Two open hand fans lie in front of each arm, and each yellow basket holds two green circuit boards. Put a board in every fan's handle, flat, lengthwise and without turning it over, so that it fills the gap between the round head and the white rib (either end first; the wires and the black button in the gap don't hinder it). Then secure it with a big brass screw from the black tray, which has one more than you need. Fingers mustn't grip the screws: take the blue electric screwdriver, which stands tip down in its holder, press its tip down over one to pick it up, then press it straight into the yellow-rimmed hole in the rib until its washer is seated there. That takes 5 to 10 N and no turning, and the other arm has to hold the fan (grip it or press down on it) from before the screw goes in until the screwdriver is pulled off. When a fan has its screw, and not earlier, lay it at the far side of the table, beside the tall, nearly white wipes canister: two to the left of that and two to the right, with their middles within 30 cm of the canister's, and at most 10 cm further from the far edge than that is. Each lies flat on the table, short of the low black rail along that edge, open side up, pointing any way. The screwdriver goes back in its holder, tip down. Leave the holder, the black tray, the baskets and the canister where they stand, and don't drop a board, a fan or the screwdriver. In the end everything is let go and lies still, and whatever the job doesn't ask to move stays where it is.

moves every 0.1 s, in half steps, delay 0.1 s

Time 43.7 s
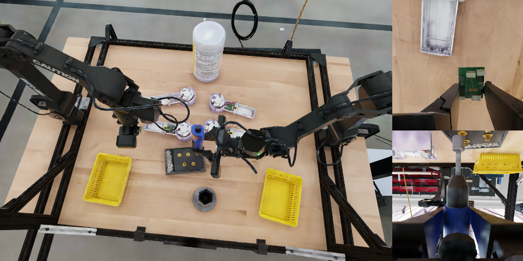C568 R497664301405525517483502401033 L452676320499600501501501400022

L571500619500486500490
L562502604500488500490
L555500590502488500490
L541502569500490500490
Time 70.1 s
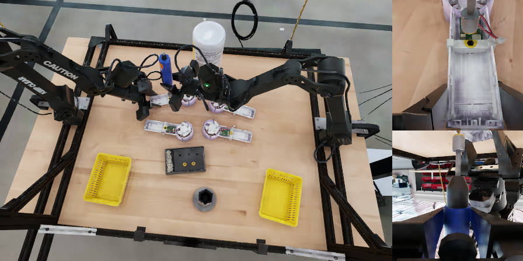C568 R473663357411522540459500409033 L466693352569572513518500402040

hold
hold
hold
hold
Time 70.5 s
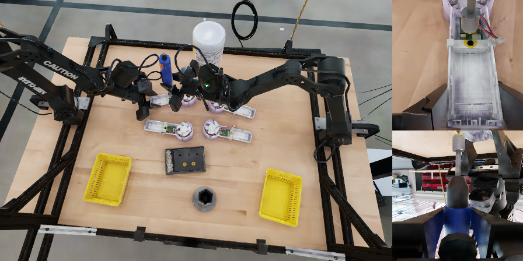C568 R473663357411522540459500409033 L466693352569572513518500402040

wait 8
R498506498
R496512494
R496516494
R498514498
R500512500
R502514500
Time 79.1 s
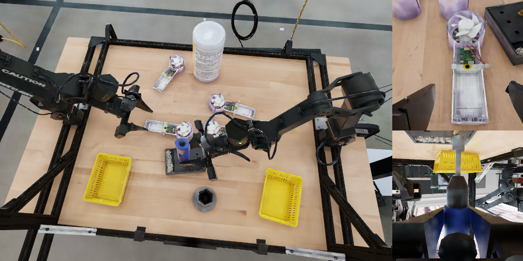C568 R487666290405522478523500403033 L461681326576564488484500401065

R500512500 L508546499503500516500
R500512500 L508544497501502508500
R502512500 L508542499
R502512500 L508540499
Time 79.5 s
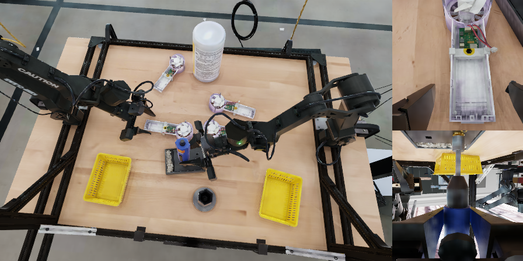C568 R487668291405522478522500403033 L463689326569572489484500401065

R502508500 L504524500
R502504502 L502508500
R500494500 L502500500502500500463
R500482500 L500500500502500500463
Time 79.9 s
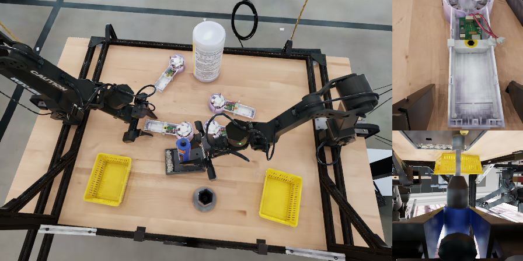C568 R487668291405521478522500403033 L463693326569572489484500401059

R498474500 L500500498500500500474
R498468498 L500500500500500500489
R491464517500506502490 L500500500500500500489
R483464537500514502490 L500500500500500500489
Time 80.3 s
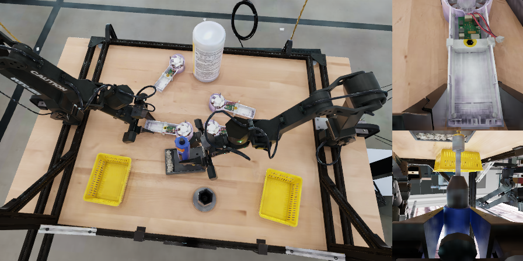C568 R487664291405523478522500403033 L463693326568572489484501401040

R461476577500528502490
R447492602500538502490
R444496612500540502490
R447498604498538502490
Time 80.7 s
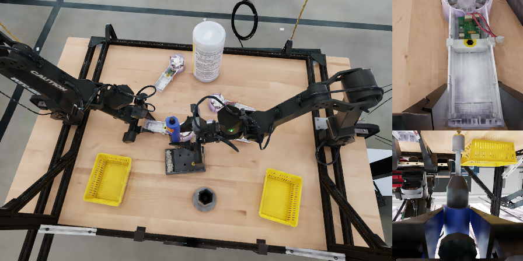C568 R479660307402522498502501400033 L463693326568572489484501401040

R458500585498532502490
R465502569500526500490
R475510548500518500490
R484516533500512500490
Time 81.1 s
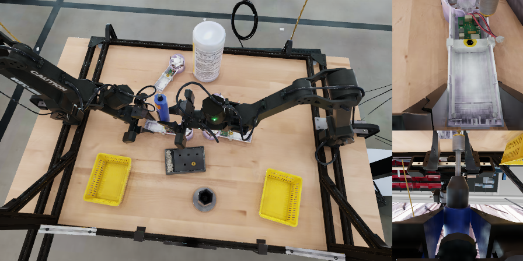C568 R471661323404521518482501402033 L463693326568572489484501401040

R493512515
R496500504
hold
hold
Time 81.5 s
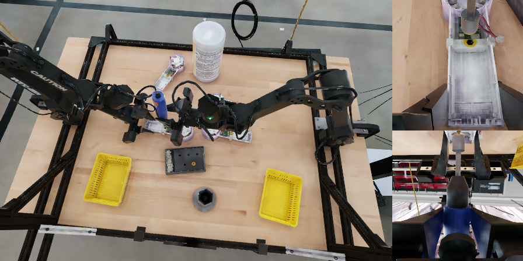C568 R470663326405522522478502402033 L463693326568572489484501401040

hold
R498502498
R496506496
R496510498
R498512500
R500512502
R500512502
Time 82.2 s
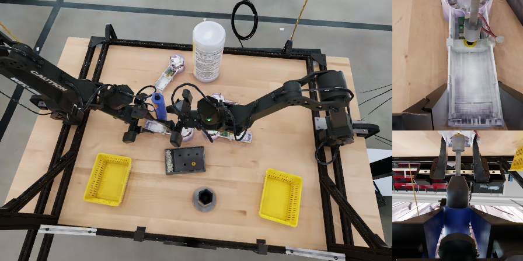C568 R469665326405521522478502402033 L463693326568572489484501401040

R502514502
R502516500
R504520500
R506524498
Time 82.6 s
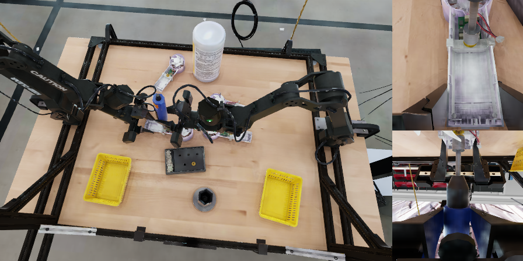C568 R469666326404520522478501402033 L463693326568572489484501401040

R506520498
R504512500
R498500502
R494486502
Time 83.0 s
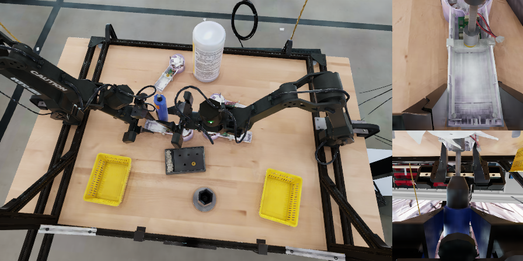C568 R469667326404519522478501402033 L463693326568572489484501401040

R496476500
R500470500
R500478498
R500492500
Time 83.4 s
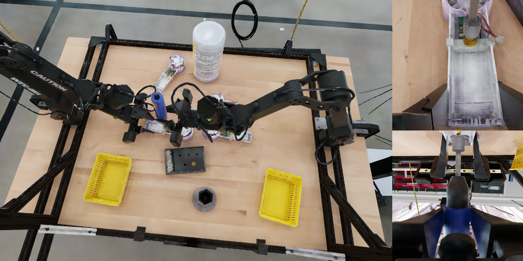C568 R469664326405521522478502402033 L463693326569572489484501401040

hold
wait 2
R500468500
R502436502
R514410475500494502490 L500470500
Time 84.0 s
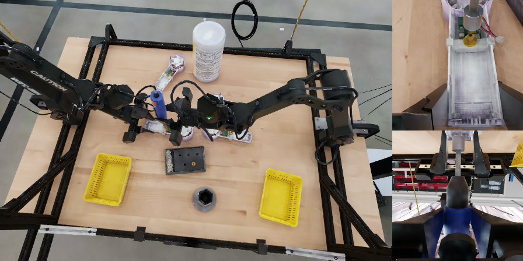C568 R469660326405522522478502402033 L463693326568572489484501401040

R530406446500486502490 L500442502
R550442410500474500490 L490436525500484500490
R562484385500466500490 L481438547500468498490
R569504373500464500490 L465464579500448498490
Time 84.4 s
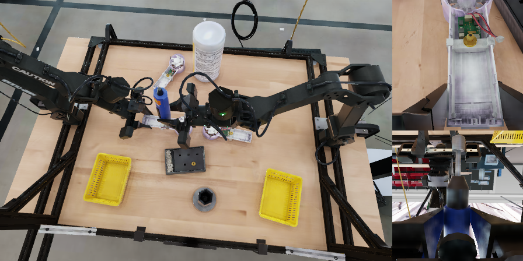C568 R476645313403521510490501401033 L462683328569572493489501401040

R569502371500462500490 L455488599500434500490
R569500373500464500490 L452500610498428500490
R567502373500464500490 L452500610498426500490
R566502379500464500490 L451500606500430500490
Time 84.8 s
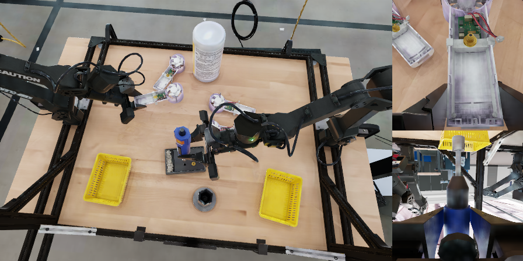C568 R489645287403521485516500401033 L454680348565572524534501406040

R564500383500466500490 L451500600500432500490
R553506404500472500490 L460500585500442500490
R543512423500478502490 L469498570500454500490
R523538458502488500490 L476506554500466500490
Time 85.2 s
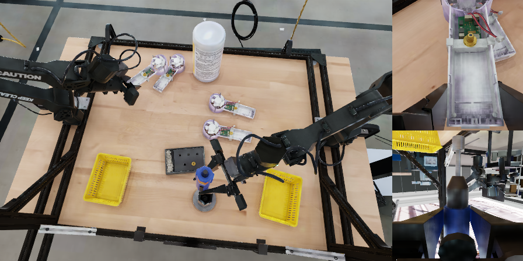C568 R501646265409521464537500407033 L445680366549572550571501429040

R509556481 L481514541500474500490
R500570498 L488526527500482500490
R498570500 L491532519500486498490
R498568500 L495538510500492500490
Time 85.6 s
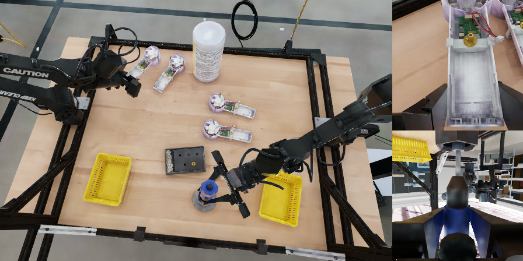C568 R503657261410521461540500408033 L442684374540572557581501442040

R498568502 L498540504
R500558500 L500538502
R500548500 L500534500
R500528500 L500520500
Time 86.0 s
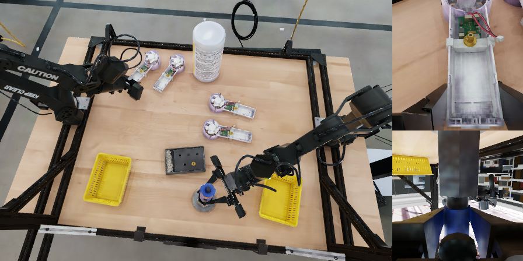C568 R503669261410521461540500408033 L441691375538572558583501444040

R500508500 L500508500
R500500500500500500540 L500502500500500500522
R500500502500500500540 L500500498500500500522
R500500500500500500535 L500500500500500500517
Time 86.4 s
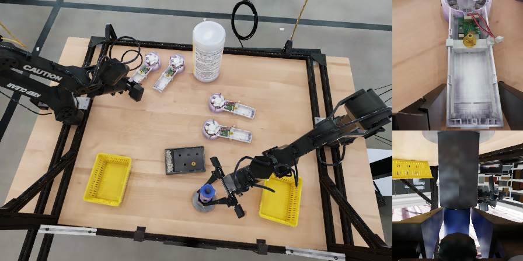C568 R503671261410521461540500408046 L441693375538572558583501444051

R500502500500500500515
hold
hold
hold
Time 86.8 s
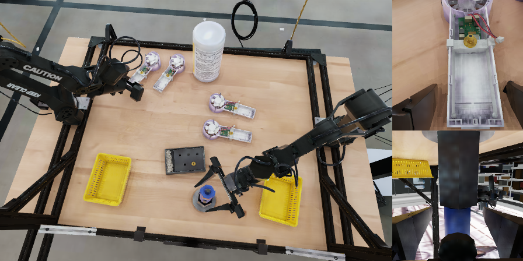C568 R503671261410521461540500408071 L441693375538572558583501445061

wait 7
R527498514 L496474494
R554494528 L493446490
R573502563501510488500 L484424477500500500505
R577508591501518480500 L478412468500500500505
R568516615502528470500 L471434456500500500513
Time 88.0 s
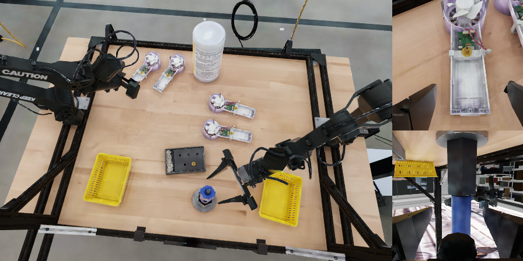C568 R514671270410525464537500407071 L439682371538572558583501444064

R557520624501532464500 L466464450498500500510
R553522625501534462500 L473484460500500500511
R555526626501534462500 L480486471500500498506
R553522627501534462500 L489492487
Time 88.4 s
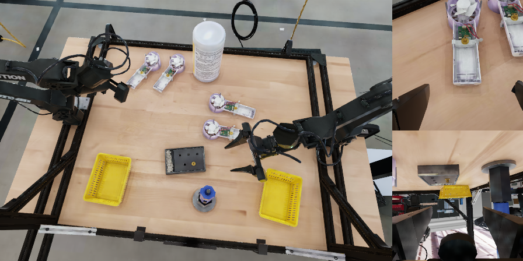C568 R526674294413547485514494401071 L434675363538572558583501444077

R555522626501534462500 L498494496
R555522622501532462500
R553520621501532464500
R546516607502528468500
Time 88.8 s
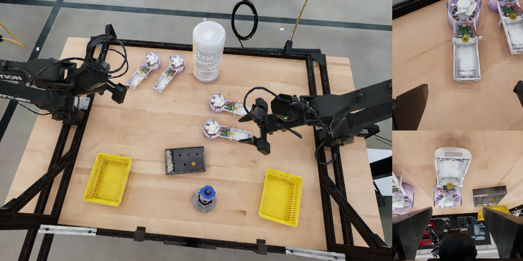C568 R538678320427568505488494401071 L433674362539572558583501444079

R541514593502524472500
R529510570501518480500
R524512558501516484500
R517518541501510488500
